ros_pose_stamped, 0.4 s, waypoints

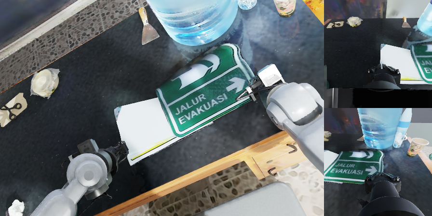R 492 -318 10, 71 10 -70, 14 -99 0, 0. L 491 139 11, 58 1 -82, 2 -100 0, 9. Camera 41 -244 849, 50 22 -84, -29 -87 -40
right_pose: {position: {x: 0.4920, y: -0.3181, z: 0.0099}, orientation: {x: -0.920, y: -0.066, z: -0.386, w: 0.025}}
right_gripper: {position: 0.0000}
left_pose: {position: {x: 0.4913, y: 0.1394, z: 0.0115}, orientation: {x: -0.953, y: -0.009, z: -0.303, w: 0.001}}
left_gripper: {position: 0.0087}

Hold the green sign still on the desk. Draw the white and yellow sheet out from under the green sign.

right_pose: {position: {x: 0.4919, y: -0.3181, z: 0.0097}, orientation: {x: -0.920, y: -0.066, z: -0.386, w: 0.025}}
left_pose: {position: {x: 0.4898, y: 0.2442, z: 0.0125}, orientation: {x: -0.953, y: -0.008, z: -0.303, w: -0.002}}
left_gripper: {position: 0.0000}
